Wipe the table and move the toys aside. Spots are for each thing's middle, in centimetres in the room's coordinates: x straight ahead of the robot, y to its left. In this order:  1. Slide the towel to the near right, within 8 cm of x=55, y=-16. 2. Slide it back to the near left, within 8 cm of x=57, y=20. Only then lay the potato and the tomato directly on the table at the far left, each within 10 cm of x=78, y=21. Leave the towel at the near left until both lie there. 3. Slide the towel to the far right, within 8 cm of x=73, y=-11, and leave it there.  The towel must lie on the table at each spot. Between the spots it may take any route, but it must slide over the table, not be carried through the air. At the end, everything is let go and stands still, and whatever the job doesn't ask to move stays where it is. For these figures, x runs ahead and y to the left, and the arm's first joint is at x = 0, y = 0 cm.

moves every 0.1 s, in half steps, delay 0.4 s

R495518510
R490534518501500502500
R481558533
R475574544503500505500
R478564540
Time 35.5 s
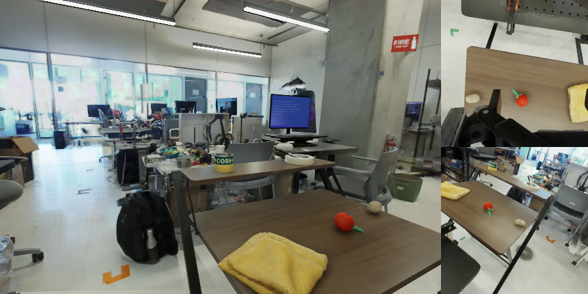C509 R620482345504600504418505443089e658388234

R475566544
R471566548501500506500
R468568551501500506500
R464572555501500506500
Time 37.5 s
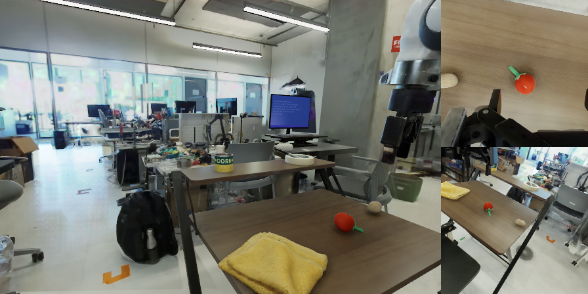C509 R601533377497599510419503442089e635396285

R470584561503498505500
R471588560504498507500
R472586557504498507500
R476578552503498508500
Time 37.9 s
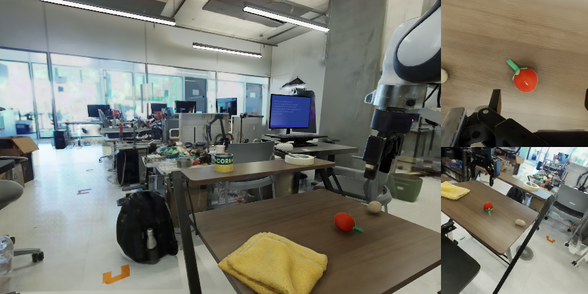C509 R597544384495599510419502442089e630403296

R481556542501498506500
R484546538501498506500
R485536533503498505500
R486534530504498507500
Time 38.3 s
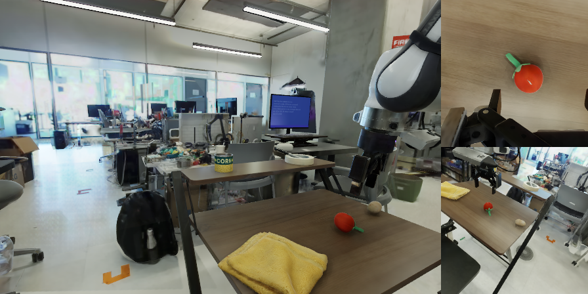C509 R594557389494599512419502441089e626411304

R488532526504500507500
R489528523501500506500
R492524521
R492520521
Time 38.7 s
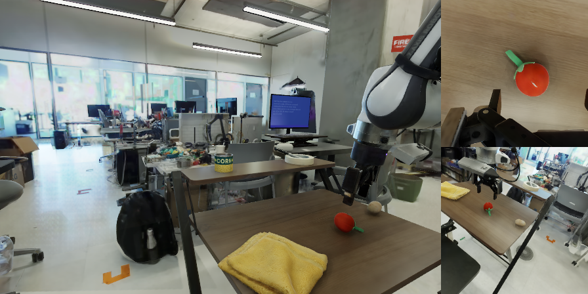C509 R592563393493599512420502441089e625417310

R491518520503498505500
R491520520503498505500
R492516517503498505500
R493510516
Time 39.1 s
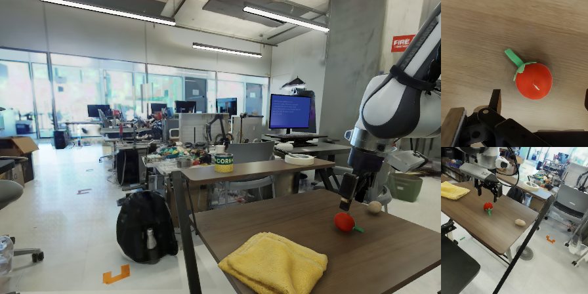C509 R592567394492599512419501441089e625420312

R495506515
R497500514
R496500512
R496500509
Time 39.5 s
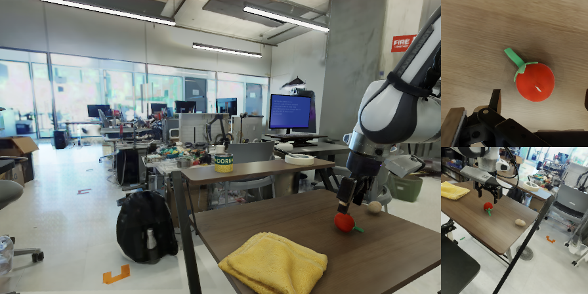C509 R591569394492599513420501440089e624422313

R497500507
hold
hold
hold
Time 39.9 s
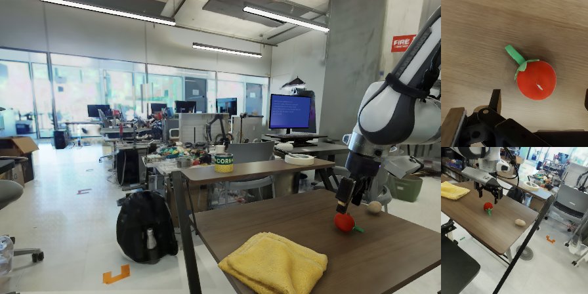C509 R591569396490599514420500440089e625423314

hold
hold
hold
R500522500500500500493
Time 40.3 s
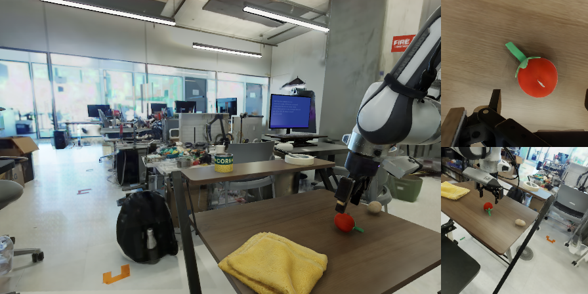C509 R590570396490599514420500440089e625424315

R498544501500500500493
R498558501500500500494
R497564502
R498554504
R497540507
R498524508
R498512508
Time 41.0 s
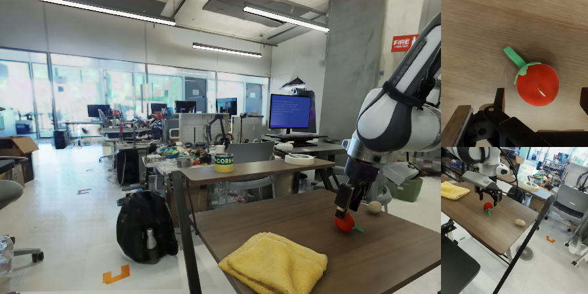C509 R591576396490599514420500440082e624427316

R499504506500500500460
R498500504500500500460
R499500503500500500460
R498500501500500500460
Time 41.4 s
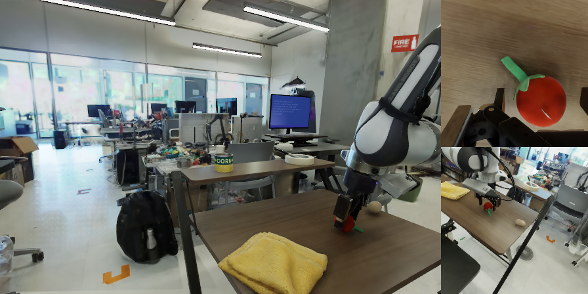C509 R590581396490599514420500440081e623431318

R500500500500500500460
R500500500500500500460
R500500500500500500460
R500500500500500500460
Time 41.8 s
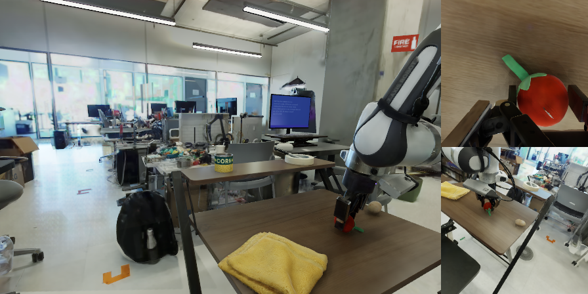C509 R590581396490599514420500440048e623432319

R500500500500500500460
hold
hold
hold
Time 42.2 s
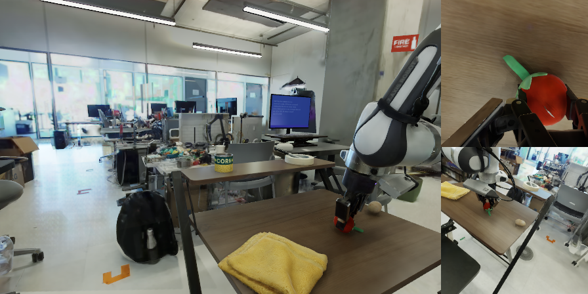C509 R590581396490599514420500440040e623431319

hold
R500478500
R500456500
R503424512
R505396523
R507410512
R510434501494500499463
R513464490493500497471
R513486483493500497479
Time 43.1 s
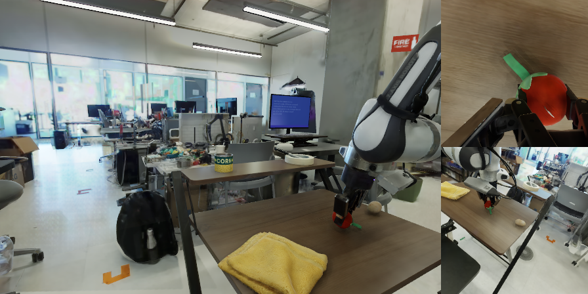C509 R589576399489598516420501440037e624429318

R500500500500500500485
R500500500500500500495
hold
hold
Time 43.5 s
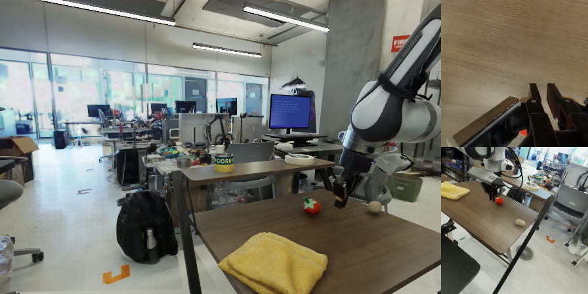C509 R589568402489598516420500440005e625425316

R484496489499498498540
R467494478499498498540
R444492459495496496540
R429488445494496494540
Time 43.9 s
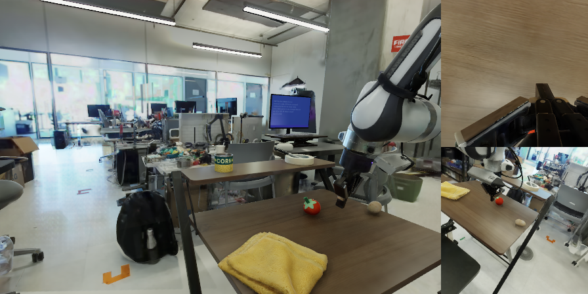C509 R589568402489598516420500440000e625425315

R441488450494498494540
R443486446495498492540
R448484443495498492540
R450482442494498490538
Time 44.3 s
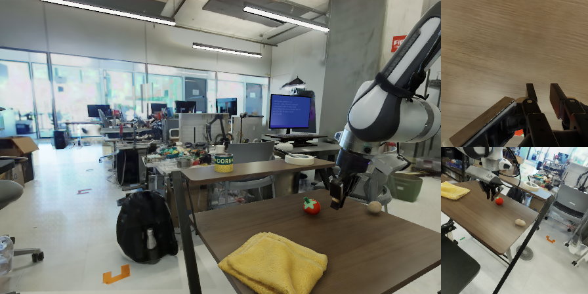C509 R583568399488598514421499438031e623425314

R444482436494498490529
R441482435494498490520
R445484438495500489510
R445486438495498489500
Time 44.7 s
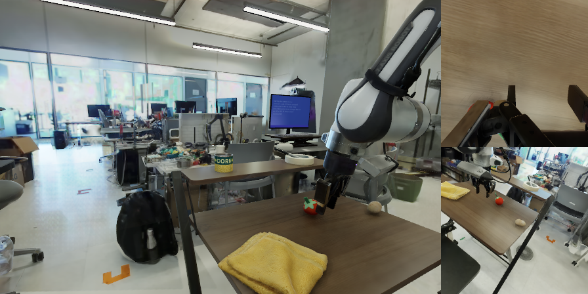C509 R571568392488599512423499436069e617424311

R443488439495498489500
R445488442495498489500
R442490444495498489500
R441492447495498489500
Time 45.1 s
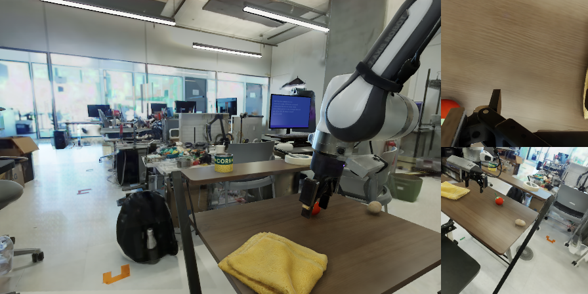C509 R560568383490599509424498435089e611424307

R442494451498498489500
R439500451498498489500
R441506454498500489500
R445510461497500488500
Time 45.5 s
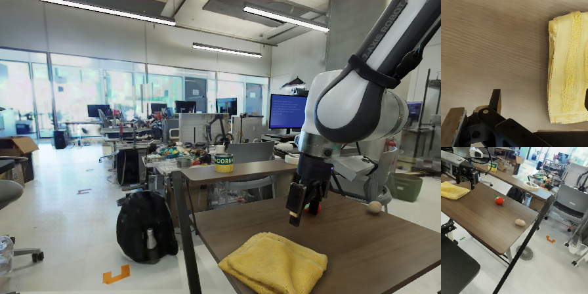C509 R549568373492600505426498433089e606423304

R464510480498500489500
R471514487499500491500
R480514494501500490500
R481516493501500490500
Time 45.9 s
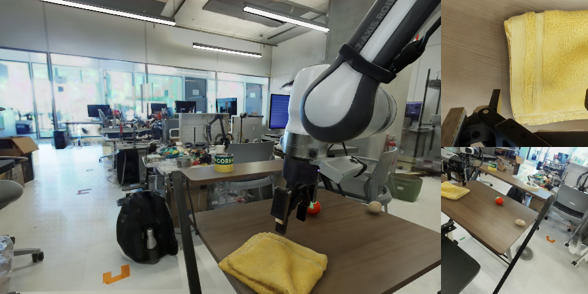C509 R539568364494600502428497431089e601424300

R480514491501500490500
R481512493499500491500
R485510495499500491500
R487510498500500493500
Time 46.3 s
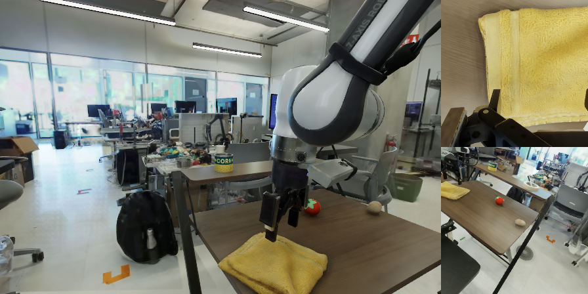C509 R534569361495600501429497430089e598426299

R489510497502500492500
R488512496502502492500
R491510496502502492500
R496506500502502492500
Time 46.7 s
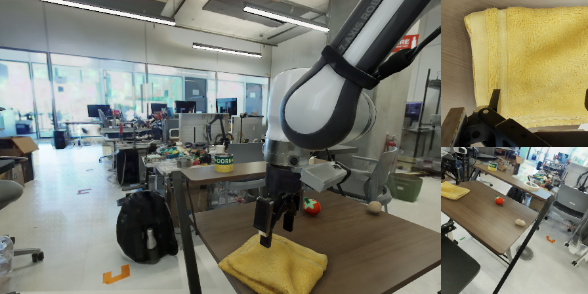C509 R531570359497600500429497429089e597428299

R500504504502502492500
R503502508503502493500
R504502507503502493500
R504502507503502493500
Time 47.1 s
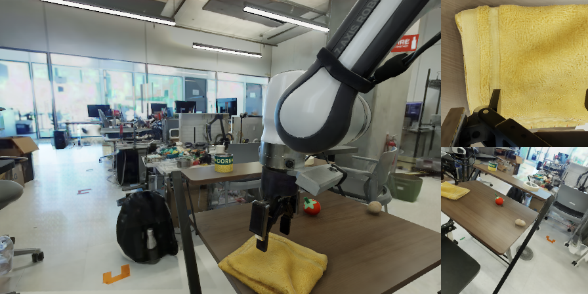C509 R529572358497600499430497429089e595429298

R503502505501502494500
R502502503
hold
hold
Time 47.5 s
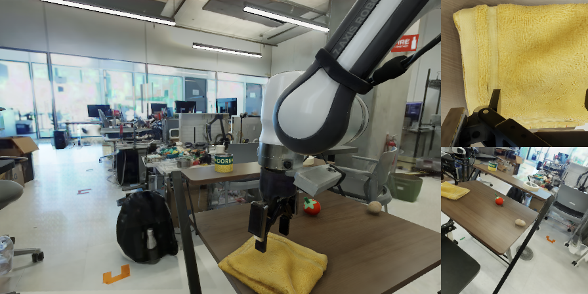C509 R529572358498600499430498429089e595429298

hold
hold
hold
hold
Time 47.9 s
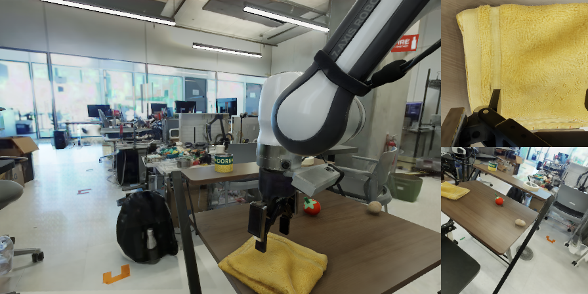C509 R530572358500600500429500430089e594430298

R498518501500496500500
R497538502500490500500
R497552502500492500500
R494558501501492502500
R492550503500494504500
R490540506500494504500
R490524506501496506500
R490520506501496506500
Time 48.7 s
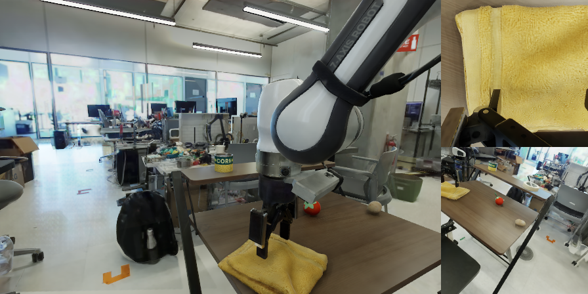C509 R531577358502600499430501428089e593433299

R499516506500496504500
R507514507500496504500
R525514510500494504500
R543514516500494504500
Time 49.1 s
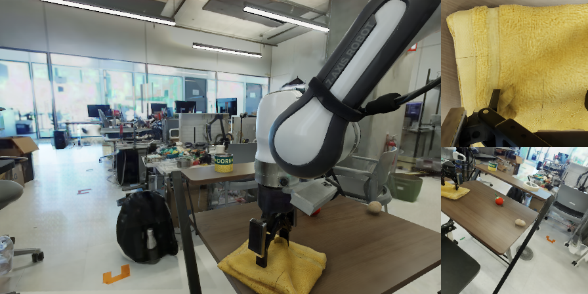C509 R530580358502600499430501428089e592436300

R568514522500494504500
R590514524500494504500
R608512522500492504500
R619508518499492503500
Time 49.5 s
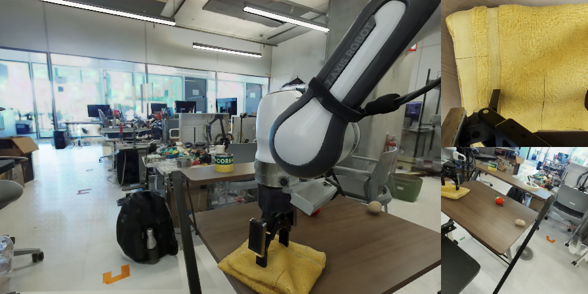C509 R531580359502600500431501428089e593436301

R609506508499492503500
R606504505499494503500
R604504501499492503500
R593502499499492503500
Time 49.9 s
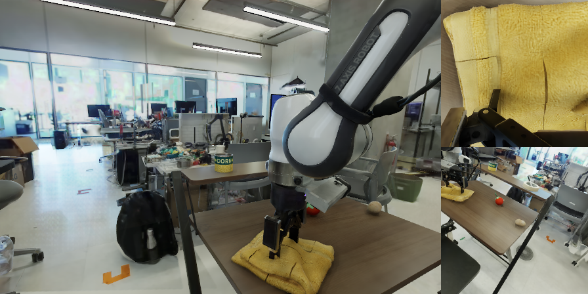C509 R542581365501600500432501427089e597434304

R600502502498492504500
R603502502498494504500
R595502502498494504500
R596502504499494506500
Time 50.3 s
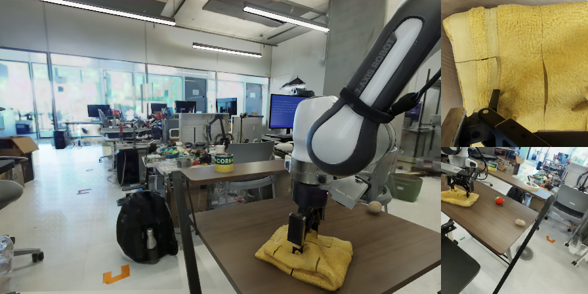C509 R555582369502600501433502425089e602432307

R596502504499492506500
R585502501499492506500
R589500503500492504500
R591500507500492504500
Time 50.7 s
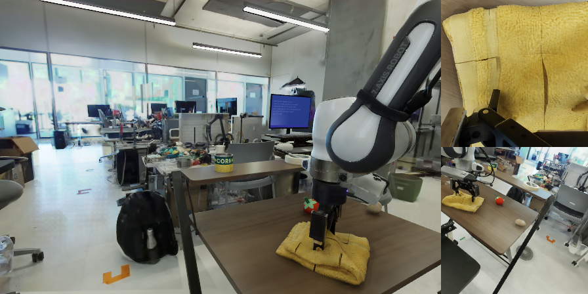C509 R568582373502600500434502425089e608429310

R583500505500492504500
R586500510499490506500
R587500514499488506500
R578500513499488506500
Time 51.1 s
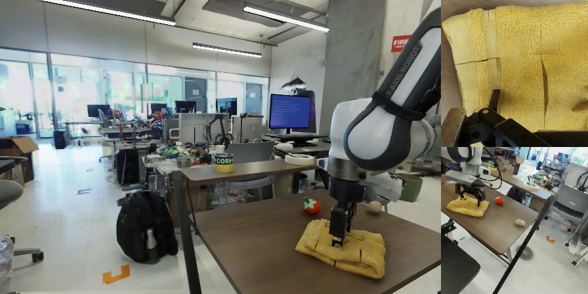C509 R580582377502600500436502423089e614428313

R582500515500486504500
R585500516500486504500
R576500512501486506500
R577500511500484507500
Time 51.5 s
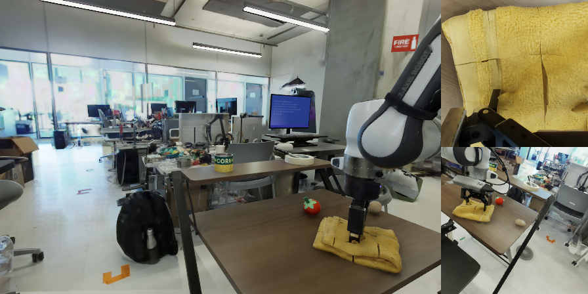C509 R593582381502600500439501421089e620428315

R574500509500484507500
R570500506501484506500
R560500503500486504500
R548500498500488504500
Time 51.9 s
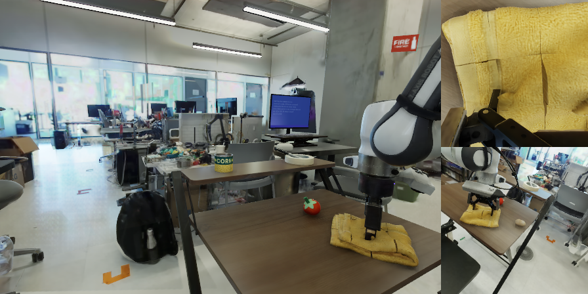C509 R605582386503600500443501418089e627428318

R537500496501490506500
R529500494501492506500
R522500494501494506500
R519500493501494506500
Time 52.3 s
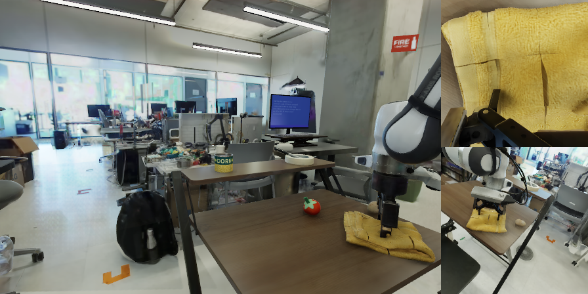C509 R615582389503600499447501415089e633428319

R519500493500494504500
R519500493500494504500
R520500495500494504500
R516500492500494504500
